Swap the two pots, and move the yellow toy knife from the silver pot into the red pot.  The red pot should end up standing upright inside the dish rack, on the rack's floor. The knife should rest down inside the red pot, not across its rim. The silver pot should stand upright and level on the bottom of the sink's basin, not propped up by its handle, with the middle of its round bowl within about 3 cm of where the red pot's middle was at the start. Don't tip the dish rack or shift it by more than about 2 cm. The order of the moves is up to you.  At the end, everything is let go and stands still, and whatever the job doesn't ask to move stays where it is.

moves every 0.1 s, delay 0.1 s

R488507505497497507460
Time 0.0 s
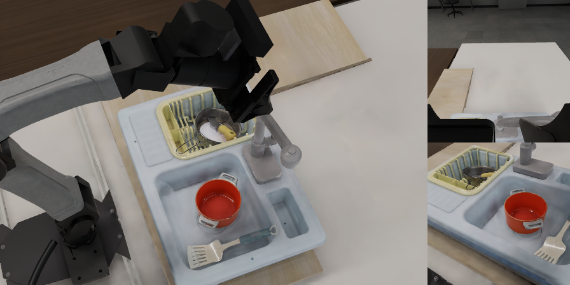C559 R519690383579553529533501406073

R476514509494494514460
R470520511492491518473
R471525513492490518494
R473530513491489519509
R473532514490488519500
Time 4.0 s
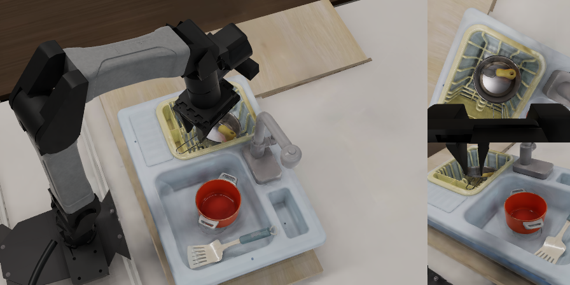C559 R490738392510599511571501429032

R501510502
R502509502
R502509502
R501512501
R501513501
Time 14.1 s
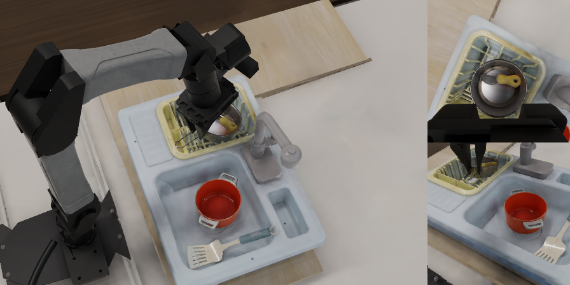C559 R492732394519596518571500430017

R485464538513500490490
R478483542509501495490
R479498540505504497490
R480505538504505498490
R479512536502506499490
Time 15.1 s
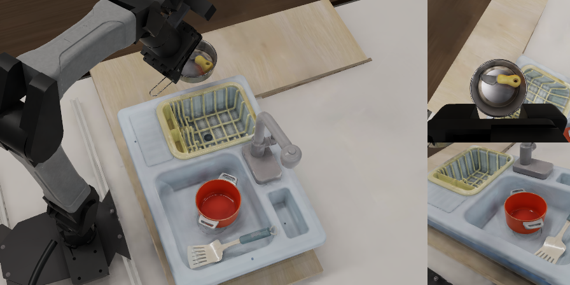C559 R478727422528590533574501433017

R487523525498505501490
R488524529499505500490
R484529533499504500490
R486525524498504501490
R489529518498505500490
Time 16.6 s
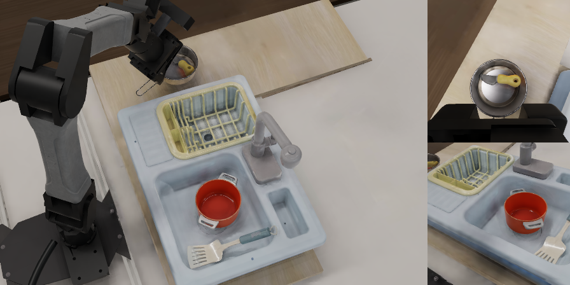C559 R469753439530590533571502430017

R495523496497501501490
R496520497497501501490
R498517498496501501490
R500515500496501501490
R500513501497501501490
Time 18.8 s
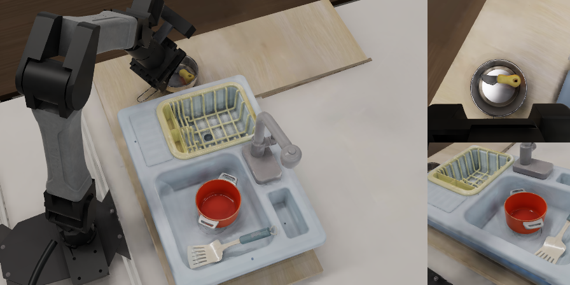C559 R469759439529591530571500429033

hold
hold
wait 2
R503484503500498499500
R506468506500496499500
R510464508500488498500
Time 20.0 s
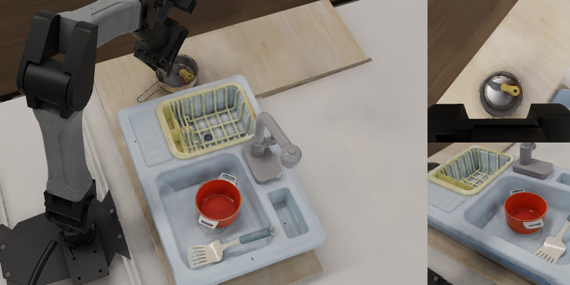C559 R473748443524591534586496450032

R511493502498468498500
R511496502498468498500
R511499503498468498500
R511501502498468498500
R511501502498468498500
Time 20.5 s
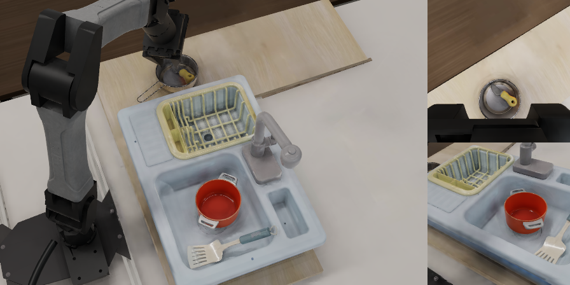C559 R478746445512591538599492487032

R512501503499468497500
R512501504499468497500
R512501504500468497500
R512500504500468497500
R512500504501470497500
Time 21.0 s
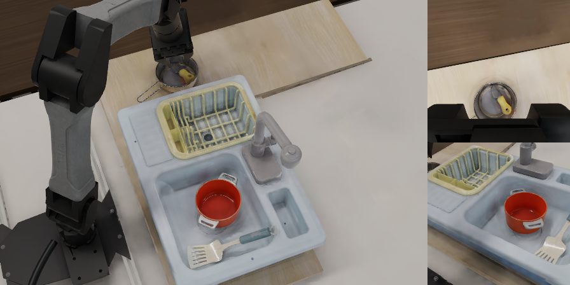C559 R481746446502592539598489519032

R510500503501477498500
R508500503501478498500
R508500502501479499500
R509500502502479499500
R509500503502477498500
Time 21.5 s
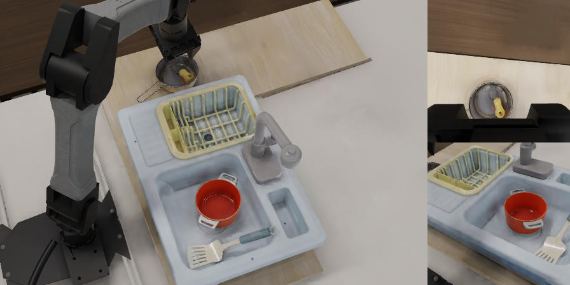C559 R484746448495592539589487544032

R508501503502474498500
R505501503502480499500
R504500502502486500500
R503500500502492500500
R503499499501495501500
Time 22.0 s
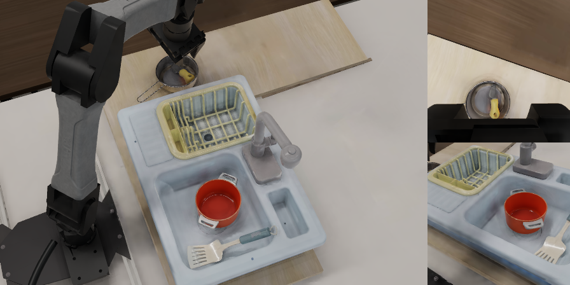C559 R485746449489592538578485560032

R503500498501497501500
R503500498
R502500498
hold
hold
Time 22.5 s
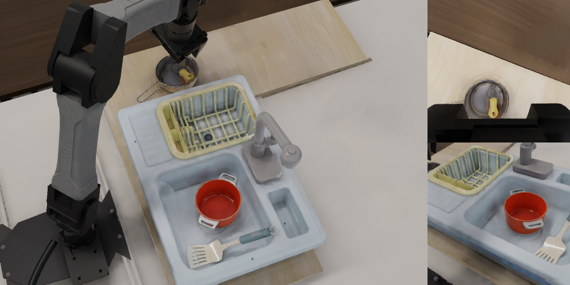C559 R486746449488591539577484562032

hold
hold
hold
R497512505501498506500
R495522510502497512500
R495522510502496511500
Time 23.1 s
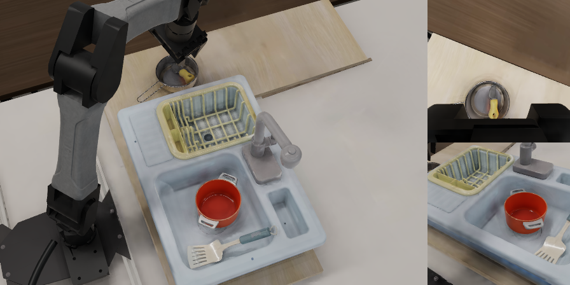C559 R486749450482590539577488563032

R493521506502497509500
R492515504504497506500
R492514503504498504500
R491517496500498504500
R492520492498499504500
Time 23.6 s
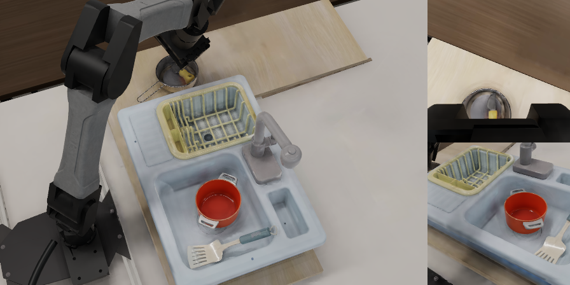C559 R484755452475587542576491565032

R494519494498499503500
R495520493498500502500
R495520493497500502500
R495518493497500502500
R495515496
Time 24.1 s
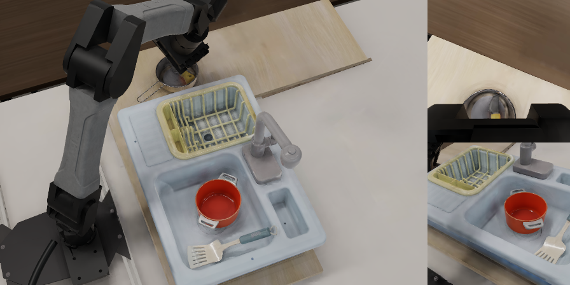C559 R484759452473587542575492565032

R495512499
R495510499
R496508499
R496505499
R496504500
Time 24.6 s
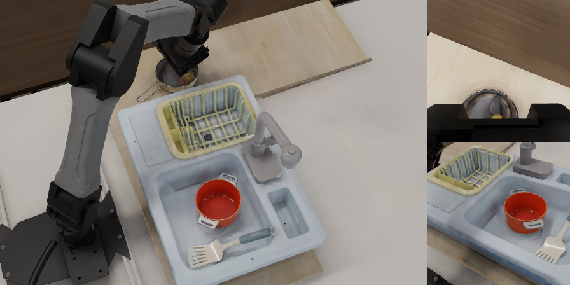C559 R484760452472587541575493565032

R496504500
R496504500
R497504499
R498504498
R497504498
R497504498
R497503497
R498502498
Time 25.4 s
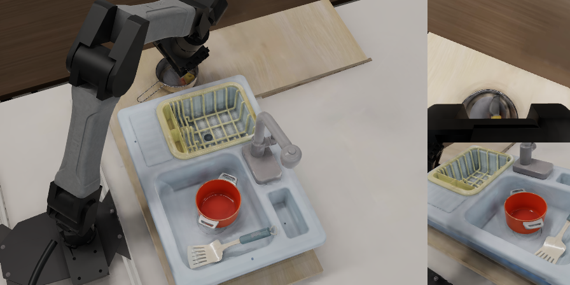C559 R483761452472587541575493565032

R498501499
hold
hold
hold
hold
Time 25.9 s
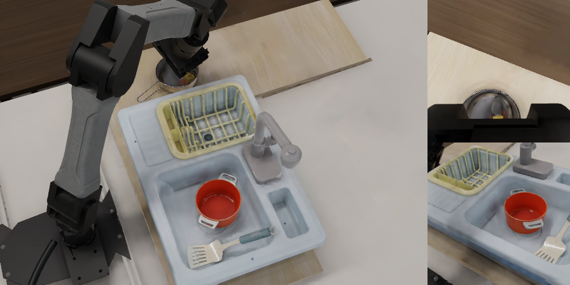C559 R483761451472587541576494565032

R500500501500500499468
R500500500500500499468
R501500500500500499482
R501500499500500499486
R501500499500500499486
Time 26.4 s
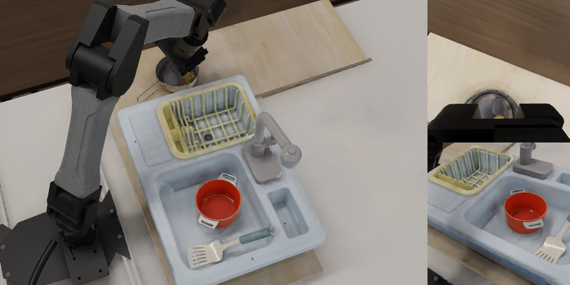C559 R483761452472587541576494565014

R501500499500500499486
R503484502
R504469506
R506447506
R511429513505500496490
R515421503506502494490
R518417491507503491490
R519429479507505489490
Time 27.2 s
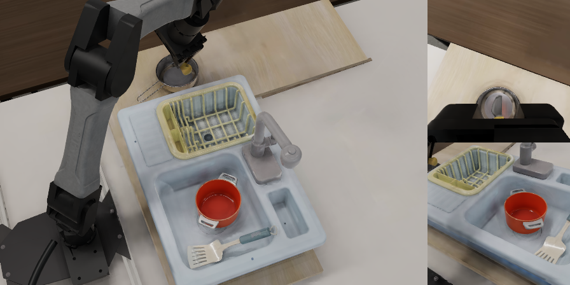C559 R481745447468589533576503565014

R521443472506506488490
R520458463503507489490
R513475465500505492490
R512483463498505493490
R514485460498506492490
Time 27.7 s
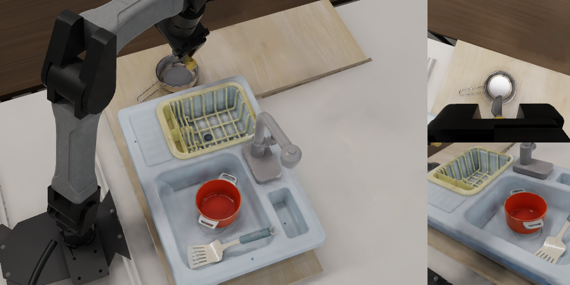C559 R485733436480591536580494559014

R516483454498507491490
R517481453499507489490
R518481453499507489490
R517483454498506489490
R518485454497506489490
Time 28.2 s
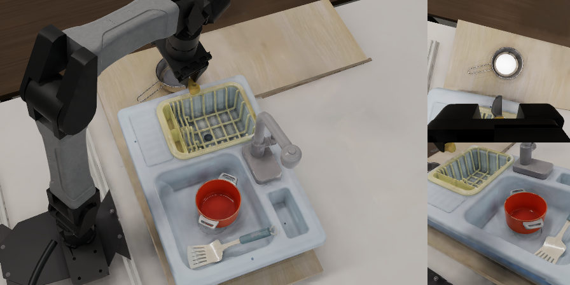C559 R488731418490594532586492551014

R516486454497506489490
R516486453497506490490
R516485452496507490490
R515485452496507490490
R514486452495506490490
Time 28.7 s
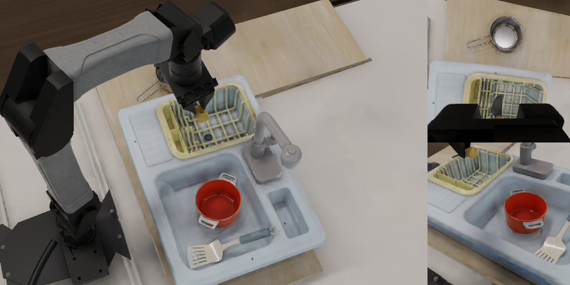C559 R493730400502596527590487542014

R513487452495506491490
R513487452495506491490
R513488452494506491490
R512489452494505491490
R512490453494505492490
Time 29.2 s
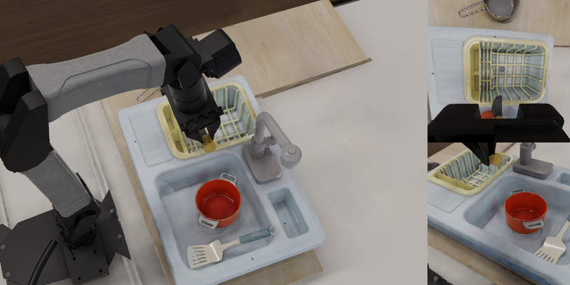C559 R496728382511598519593483532014

R511490457494505492490
R509490467495503493490
R507494474496502494490
R507498478496502494490
R507500480496503494490
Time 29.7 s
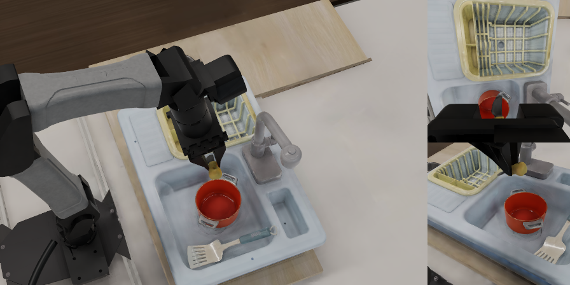C559 R499730369516598512594481527014

R506498483497502494490
R505496485498502495490
R505494486498502495490
R505495488498502495490
R505495488498502495490
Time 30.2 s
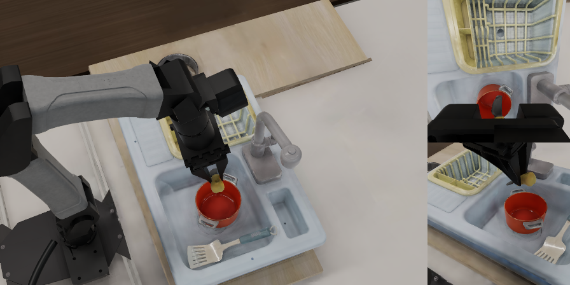C559 R500733365519598507595480524014

R505495487498502495490
R504493489499501495490
R504492492499500495490
R503490495500500496490
R503490495500500496490
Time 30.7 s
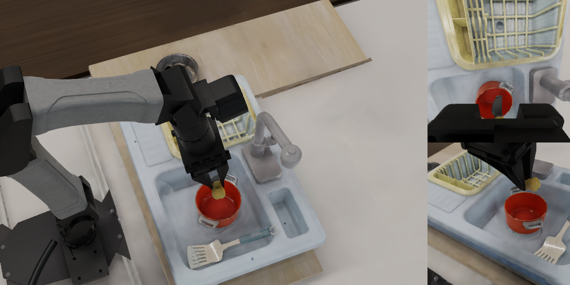C559 R500734363520598505595479523014

R503490496500500496490
R503490496500500496490
R503492496500500497490
R502494497
R502496499
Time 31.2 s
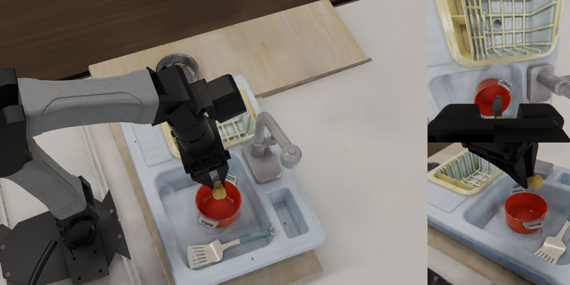C559 R501732362523597505595477523014

R502497500
R501497501
R501497501
R501497501
R502497501
R502497501
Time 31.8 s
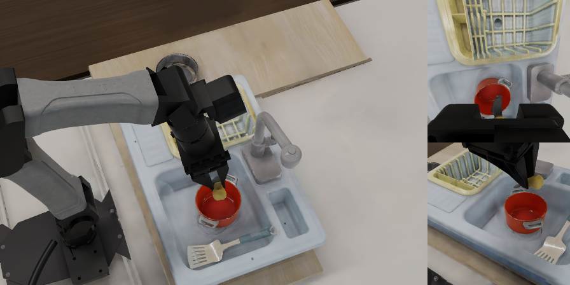C559 R501732362522597505595477523014

R502497501
R501498501
hold
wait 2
R499515500
R499528499
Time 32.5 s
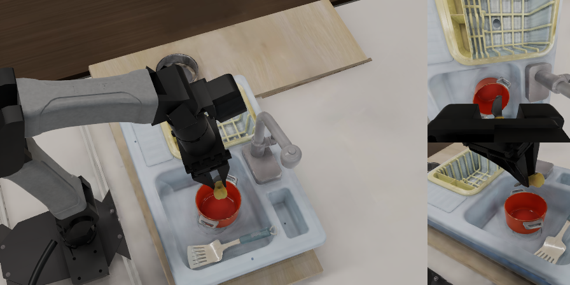C559 R502731362525597506594475523014

R495532498
R487538495498500506490
R490536496499500505490
R491535496499500505490
R489533496498500506490
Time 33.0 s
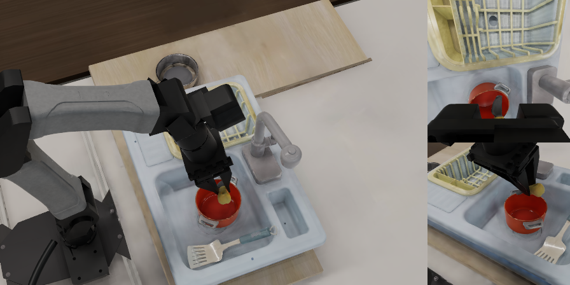C559 R503739362528596507593471523014

R489531496498500506490
R489530496498500506490
R489528496498500506490
R489527496498500506490
R489527496498500506490
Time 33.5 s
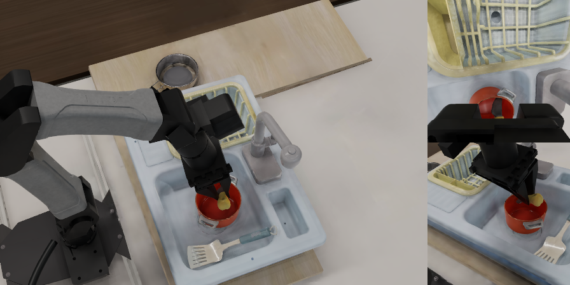C559 R503744362528596507593471523014

R489524496498500506490
R490521497498500506490
R493518498498500506490
R493518498498500505490
R493516498499500505490
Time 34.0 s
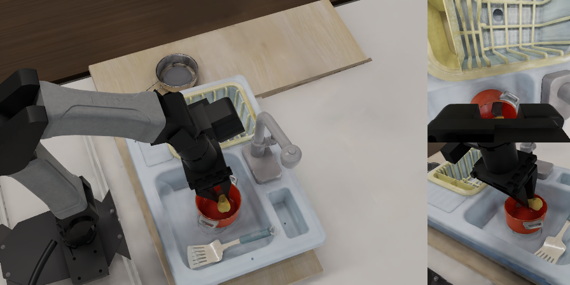C559 R503747362527596506593472523014

R493514498499500504490
R492514498499499505490
R492514498499499505490
R492514498499500505490
R492513498499500504490
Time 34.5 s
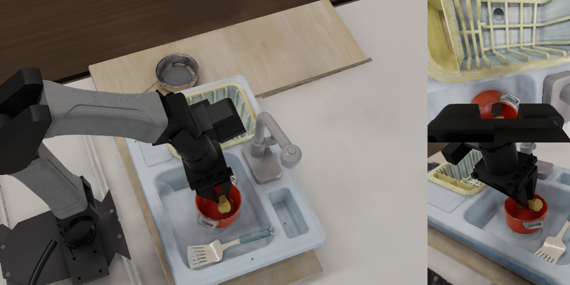C559 R503748362525597506594474523014

R493510498499500503490
R496505499
R499502500
hold
hold
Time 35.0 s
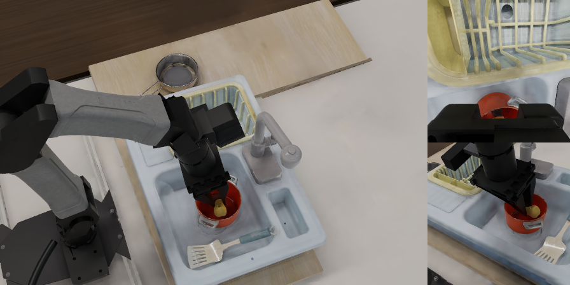C559 R501750362523597505594476523014

R500500500500500500514
R500500500500500500513
R499501500500500500512
R499500500
R499500500
hold
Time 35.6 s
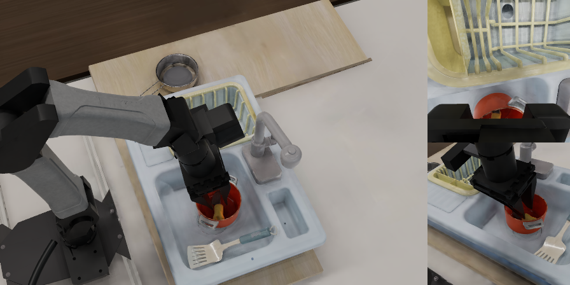C559 R501750362523597505594477523026

hold
R502490502501501500500
R504481503501502501500
R504472504504507502500
R508463507508512501500
R504469509512518502500
R499478510514521503500
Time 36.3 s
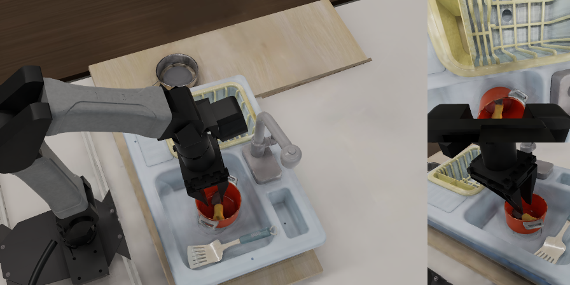C559 R499743361517598506597483515026

R496486511515522503500
R494489512515523504500
R493491512516524503500
R493491512516524502500
R492493511516524501500
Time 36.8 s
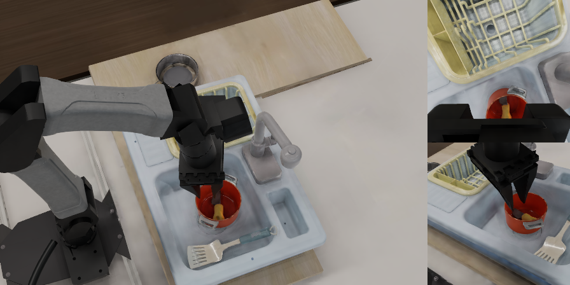C559 R494742364513598517598490484026

R490495511517524501500
R489504510516522501500
R489510509514519502500
R491511508511515502500
R493508506508510502500
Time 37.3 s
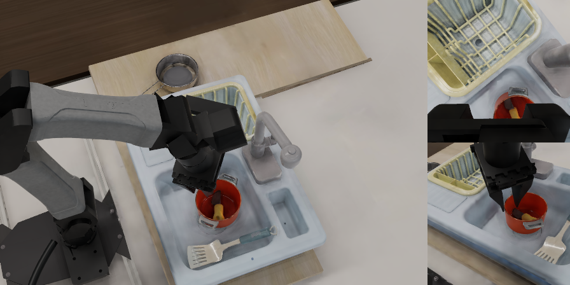C559 R492746366517595527592494462026

R496505505505507501500
R498504504504504500500
R499505503503503499500
R498506502503502499500
R500503503502502500500
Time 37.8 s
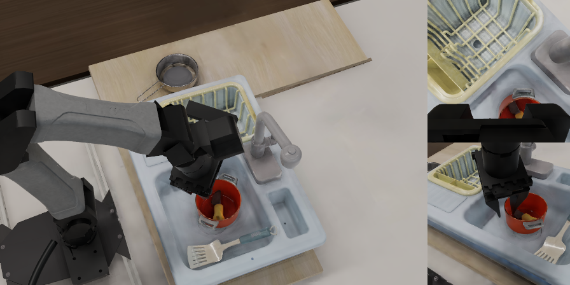C559 R491749367518594529591496458026

R502499504
R504497504502502499500
R504497504
R503498504
R502498504
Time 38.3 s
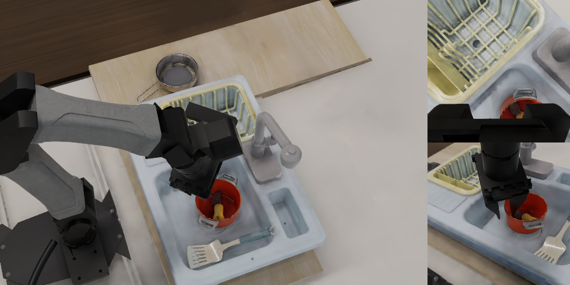C559 R491750367518594530590496457026

R502498503
R501498503
R502498502
R502498502
R502498501
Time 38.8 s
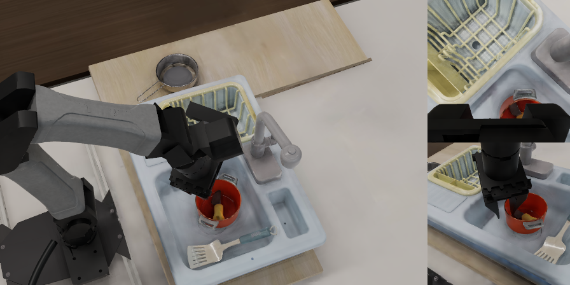C559 R491750367519593530590496456026

R502498501
R502498500
R502498500
R502498500
R502498501
R502498500
R502498500500500500474
R502498500500500500474
R501499500500500500488
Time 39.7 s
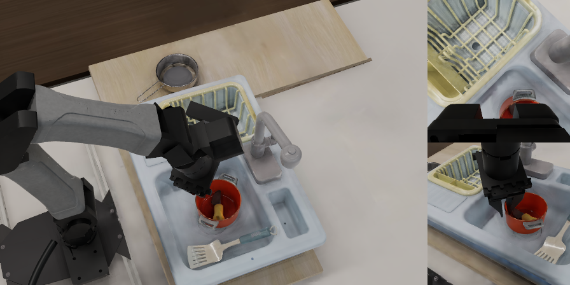C559 R492749368519593531590496456002

hold
hold
hold
R502487501
R505473502
R508455503
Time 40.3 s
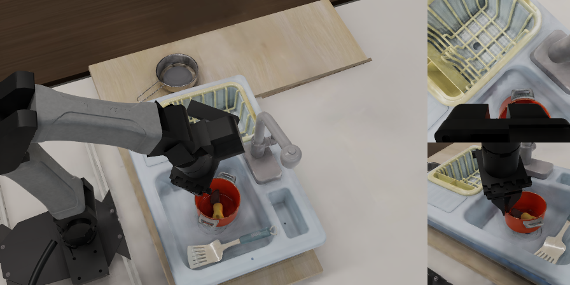C559 R491746367516594530590499456002

R508445503501500497498
R505444511501500497498
R504444520501499496498
R503459532501499496498
R501476538
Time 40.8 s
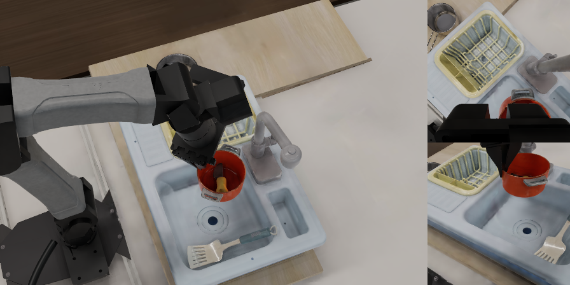C559 R493722376518592533592496460002

R498491534
R497501533497503502498
R500504535497504500498
R501506535498503499498
R501506535498504499498
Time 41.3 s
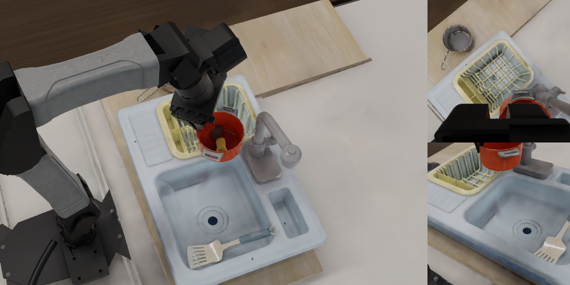C559 R492723393515593534593499463002

R502506533498504499498
R503505531498504498498
R503504522498504498498
R503503517498503498498
R503502515498503498498
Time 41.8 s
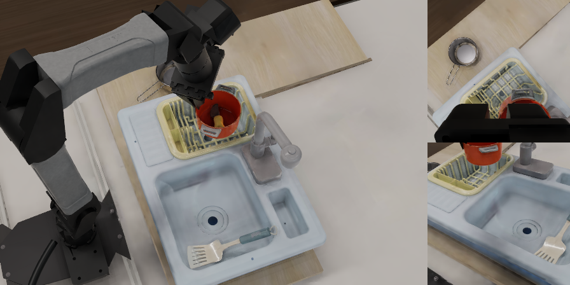C559 R492726403514593533593499462002

R503502515499502498498
R503502513499502498498
R504501511499502497498
R504501510499502497498
R503501509499501497498
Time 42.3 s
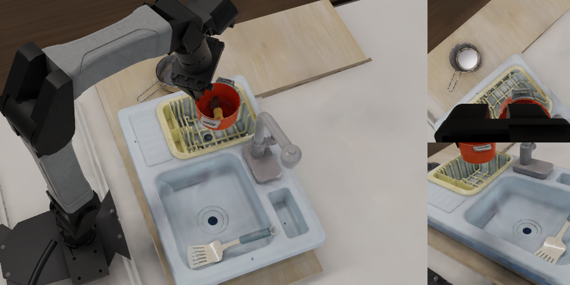C559 R492727409515593533593499462002

R503501509
R503501508
R504500506
R504500503
R504499502
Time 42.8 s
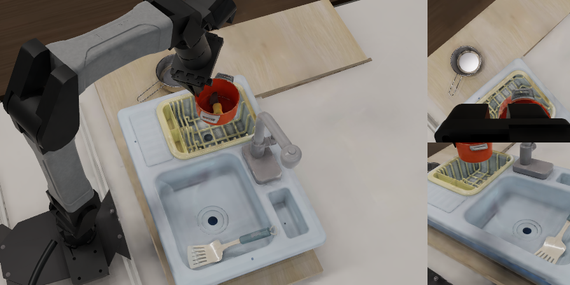C559 R492727411514594532593499462002

R504499501
R504499501
R504499501
R503500501
hold
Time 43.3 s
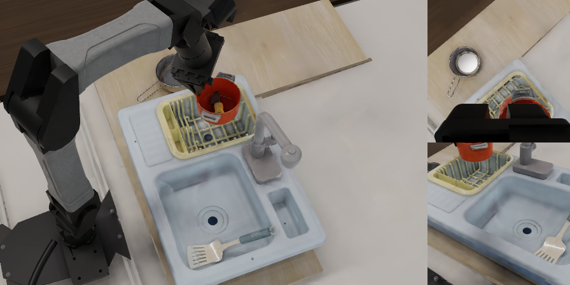C559 R492727411516593532592497462002

hold
hold
hold
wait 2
R500515498
R499528495
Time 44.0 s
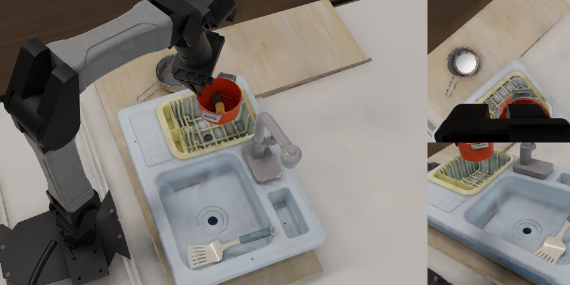C559 R495728413520592534592494461002

R495533490498500502498
R489538484496500505498
R493532489498500503498
R493531489498500503498
R492527488497500504498
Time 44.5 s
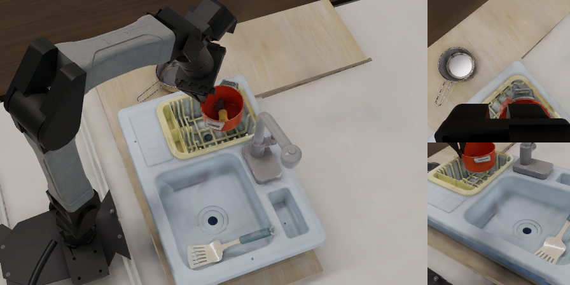C559 R494738413520592534592494461002

R492525488496500504498
R493523489497500503498
R493522489497500503498
R492521489497500504498
R492521489497500504498
